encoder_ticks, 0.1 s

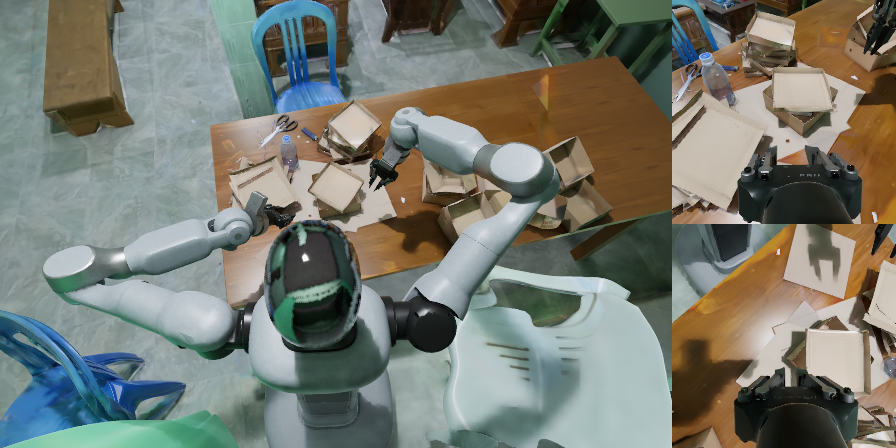R joints -121 -56 68 90 29 25 -53, 498 -176 196, -1 25 -97, 56 80 21, 15. L joints -14 -19 66 -133 -104 33 -36, 430 101 176, 55 -40 -74, -59 -81 0, 41. Camera -172 -22 1254, 46 -2 -89, -4 -100 0
676,1414,2822,3071,2374,2337,1441,15,1894,1836,2803,530,863,2427,1643,41

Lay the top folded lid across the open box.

done
